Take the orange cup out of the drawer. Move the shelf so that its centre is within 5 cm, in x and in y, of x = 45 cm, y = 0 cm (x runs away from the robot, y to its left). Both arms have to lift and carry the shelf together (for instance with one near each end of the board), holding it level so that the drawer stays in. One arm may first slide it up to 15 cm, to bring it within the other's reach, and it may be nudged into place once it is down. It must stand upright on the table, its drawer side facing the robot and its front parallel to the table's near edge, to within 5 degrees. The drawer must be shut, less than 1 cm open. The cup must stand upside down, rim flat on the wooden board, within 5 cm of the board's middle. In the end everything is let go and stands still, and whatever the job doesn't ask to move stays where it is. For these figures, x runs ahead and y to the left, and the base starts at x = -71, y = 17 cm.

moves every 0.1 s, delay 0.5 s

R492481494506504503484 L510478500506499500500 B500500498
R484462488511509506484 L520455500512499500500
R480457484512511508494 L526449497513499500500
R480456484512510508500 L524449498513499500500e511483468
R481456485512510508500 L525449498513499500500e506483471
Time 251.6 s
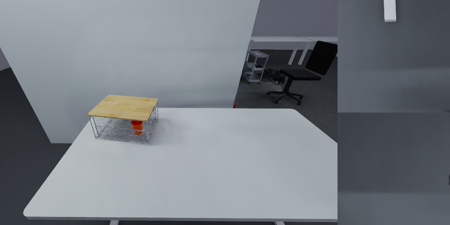C532 R605737320501591541600500499084e608649206 L389739304504590543600498495084e380644192 E500533

R480457485512510508500 L525449498512500501500
R479457488512510508500 L528450499512499500500
R478457489512510509500e486481467 L529451501512499500500
R477457492511510510500e491482471 L530452501512500500500e517484481
R476458495510508510500 L531452502512500499500e502487485
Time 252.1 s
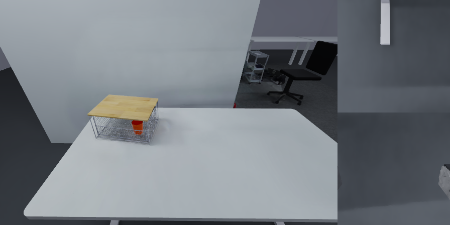C532 R595715314498580560598514484069e599643187 L400713306502577564600500497084e390637178 E500533

R474458498510508511500 L533453502511501500500
R474458499510508512500 L533454503510500500500
R472458502510508513500e481486486 L535455504510500500500e495498498
R472459504509508513500e482488490 L534455504511500501500e493501501
R472458505509507512500 L533455506510501501500
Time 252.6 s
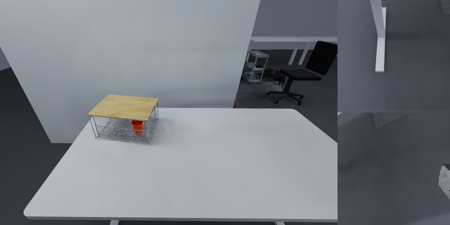C532 R585694310499566575590532472069e589634172 L415690306502563578600500498084e401630168 E500533

R471458505510507512500 L535455507509502500500
R470459506509508513500 L535457511508503499500e497512516
R471460507508507513500 L534458514507504499500e494518524
R471460509508507512500 L533459518505506499500
R471460510507507512500 L533460521504507499500
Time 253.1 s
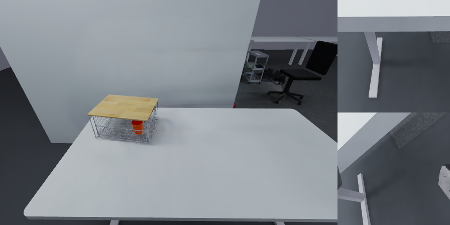C532 R571672311498551586576557468069e577627165 L432666309501546589600501498084e401628166 E500533

R470460512507507511500 L533462525503509499500e499529550
R470461514506508512500e501522527 L533463528501510499500e494533565
R469462515505508512500e499526536 L533463531500512500500
R469462517505508512500 L533463533500512500500
R468462518505508513500 L533463534500512499500e504519588
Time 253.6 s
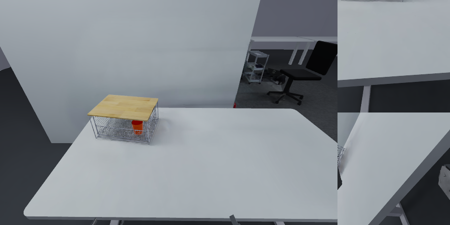C532 R554649315502536593552580469069e571626166 L452642317510534593599501489084e403636180 E500533

R467463518504508514500e490525559 L533464534499513499500e499514597
R468464519504508514500e489524568 L532463535499513500500
R469463520504508513500 L533463534499513500500
R467463519504508513500 L533463533499513500500e500487591
R466463519504508514500e480504582 L532464533499512500500e493480592
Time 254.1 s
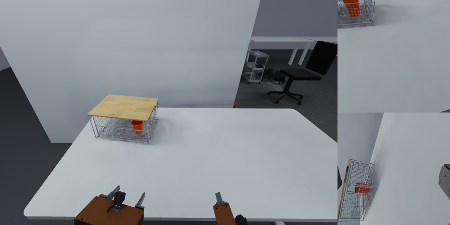C532 R537630324509528596526592471069e567636184 L470624333529535589595501469084e408647214 E500533

R481477511503504508500e491502553 L517478520501507500500
R496491504 L505491505
L500501498
L500501498
L501501498
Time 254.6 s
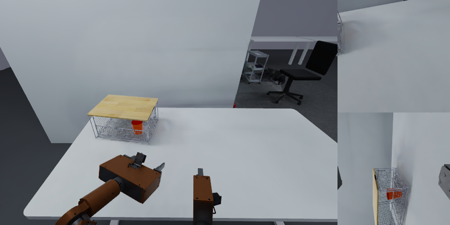C532 R520612334517525595498597475069e559643213 L486606351548538579586500448084e411647255 E500533

L501501498
hold
hold
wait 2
B504502501
B508505503
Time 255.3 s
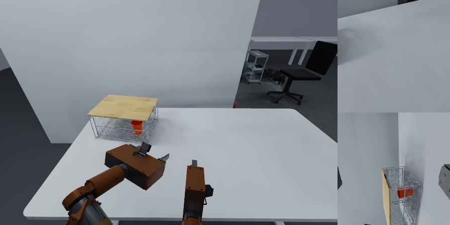C532 R518609335517524596496597477069e558644225 L488604353550537579585500447084e410644265 E500533

B513507504
B516509504
B517510504
B517510504
B516511505
B516510505
B516510505
B516510505
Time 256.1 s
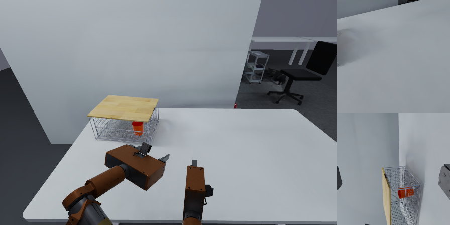C532 R518609335517524596496597477069e558644224 L488604353550537579585500447084e410644265 E500533

B516510505
B516510505
B517510505
B517510505
B517511505
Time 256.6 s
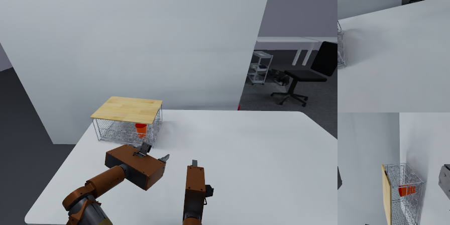C532 R518609335517524596496597477069e558644224 L488604353550537579585500447084e410644265 E500533

B517511505
B516511505
B516510505
B516510505
B516510505
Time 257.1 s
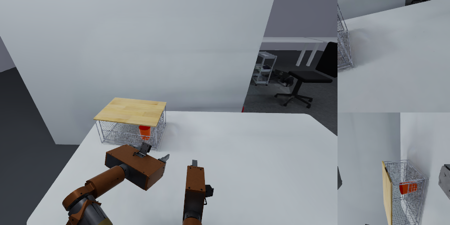C532 R518609335517524596496597477069e558644224 L488604353550537579585500447084e410644265 E500533

B517510505
B517510505
B517510505
B517510505
B516510505
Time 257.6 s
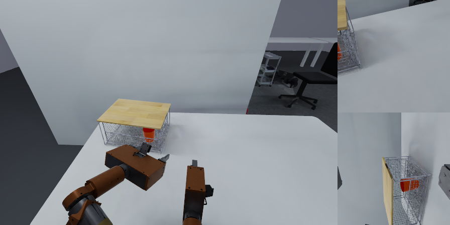C532 R518609335517524596496597477069e558644224 L488604353550537579585500447084e410644265 E500533

B516510504
B516510504
B516510505
B517510505
B517510505
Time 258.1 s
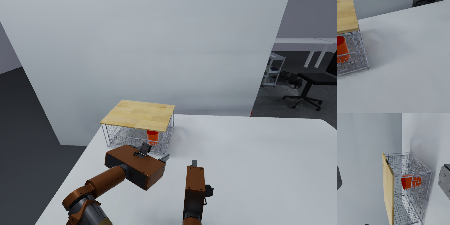C532 R518609335517524596496597477069e558644224 L488604353550537579585500447084e410644265 E500533

B517510505
B517510505
B516511505
B516511505
B516511505
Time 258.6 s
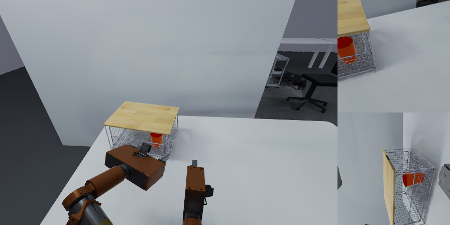C532 R518609335517524596496597477069e558644224 L488604353550537579585500447084e410644265 E500533

B516510505
B517510505
B517510505
B517510505
B517510505
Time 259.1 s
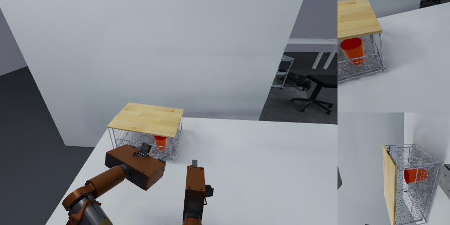C532 R518609335517524596496597477069e558644224 L488604353550537579585500447084e410644265 E500533

B516510505
B516510505
B516510505
B516510505
B517510504
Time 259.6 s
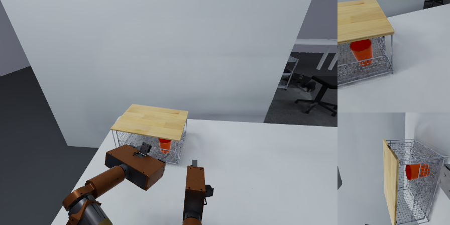C532 R518609335517524596496597477069e558644224 L488604353550537579585500447084e410644265 E500533

B517510504
B517510505
B517510505
B516510505
B516510505
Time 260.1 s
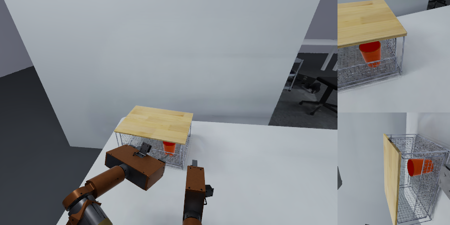C532 R518609335517524596496597477069e558644224 L488604353550537579585500447084e410644265 E500533

B516510505
B516510505
B517510505
B517510505
B517510505
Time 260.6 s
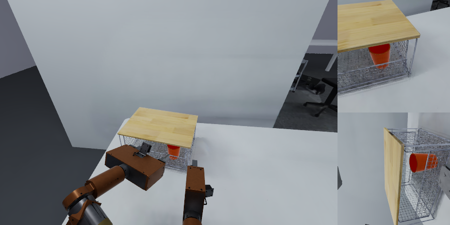C532 R518609335517524596496597477069e558644224 L488604353550537579585500447084e410644265 E500533

B517510505
B516510505
B516510505
B516510505
B517510505
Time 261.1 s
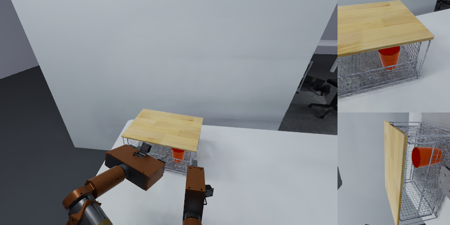C532 R518609335517524596496597477069e558644224 L488604353550537579585500447084e410644265 E500533

B517510505
B517511505
B517511504
B516511505
B516510505
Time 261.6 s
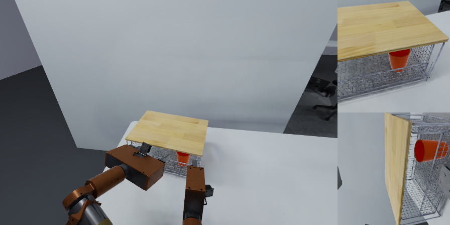C532 R518609335517524596496597477069e558644224 L488604353550537579585500447084e410644265 E500533

B516510505
B517510505
B517510505
B517510505
B517510505
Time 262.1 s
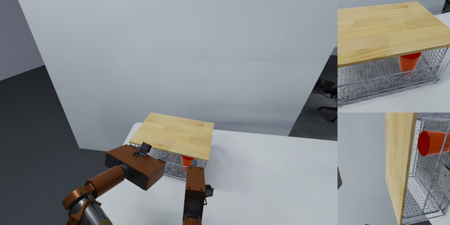C532 R518609335517524596496597477069e558644224 L488604353550537579585500447084e410644265 E500533

B516510505
B516510504
B516510504
B517510505
B517510505
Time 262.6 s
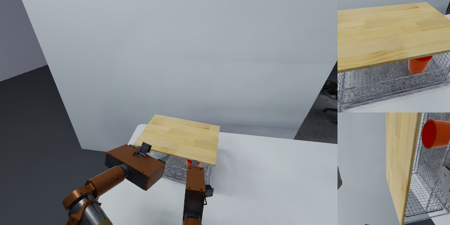C532 R518609335517524596496597477069e558644224 L488604353550537579585500447084e410644265 E500533

B517510505
B517510505
B516510505
B512508504
B508505502
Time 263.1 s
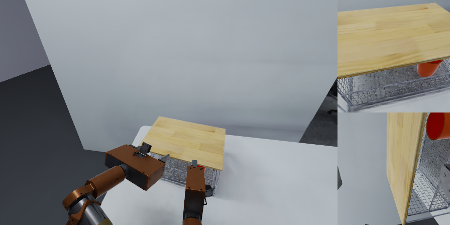C532 R518609335517524596496597477069e558644224 L488604353550537579585500447084e410644265 E500533

hold
hold
hold
hold
E440576
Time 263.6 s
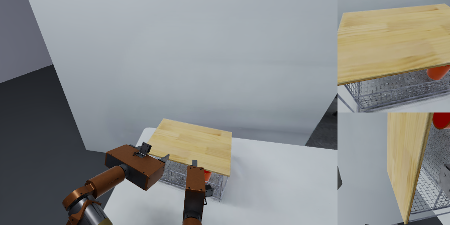C532 R518609335517524596496597477069e558644224 L488604353550537579585500447084e411644264 E499535

E440576
E476532
hold
hold
hold
R498520510492505500500
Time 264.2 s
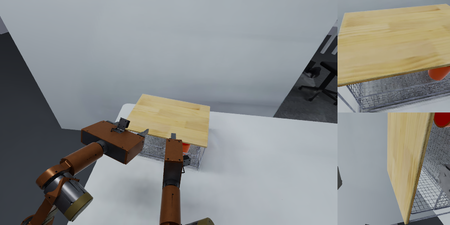C546 R500606336499524597500597476069e559640234 L467601348535537586593500463084e407641248 E492543

R496540520484510501500
R494544522483510502500e481493540
R495543521485509501500e486493537
R497543517490507500500
R498542512494504500500
R500542507497501500500e518508518
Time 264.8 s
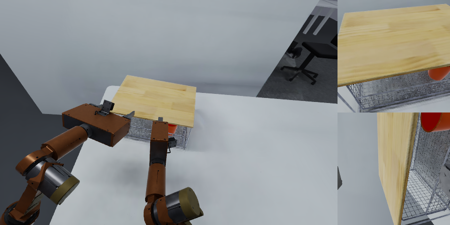C546 R500615340506535593498594465069e557639238 L467601348534537586593500463084e407641247 E488548

R501542505e524511520
R502524504
R501506501
hold
hold
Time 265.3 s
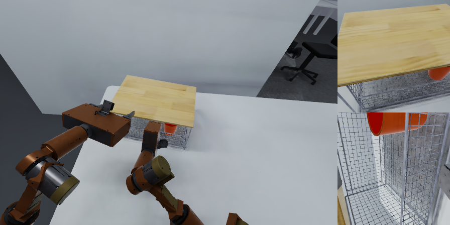C546 R498638347514551585491586450069e553638250 L467601348534537586593500463084e407641247 E488548

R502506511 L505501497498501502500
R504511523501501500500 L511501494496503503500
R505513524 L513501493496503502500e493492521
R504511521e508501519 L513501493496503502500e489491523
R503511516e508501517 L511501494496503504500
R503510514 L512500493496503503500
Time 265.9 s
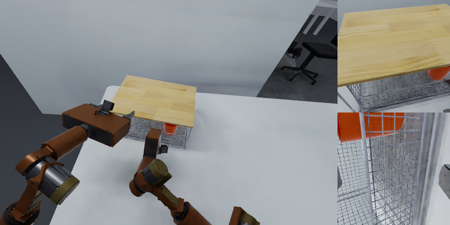C546 R499645349514551585492586450069e559640255 L467602347534539586593500463084e407640249 E488548

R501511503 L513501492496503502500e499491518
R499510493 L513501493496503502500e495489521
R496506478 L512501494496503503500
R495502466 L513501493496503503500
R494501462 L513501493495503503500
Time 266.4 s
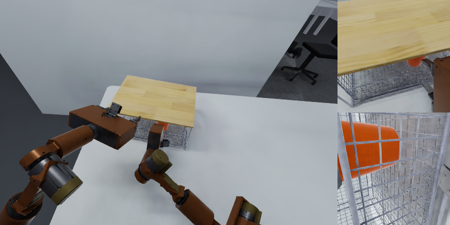C546 R502652360516550585492586450069e562641261 L474602343537547580591501457084e406636257 E488548

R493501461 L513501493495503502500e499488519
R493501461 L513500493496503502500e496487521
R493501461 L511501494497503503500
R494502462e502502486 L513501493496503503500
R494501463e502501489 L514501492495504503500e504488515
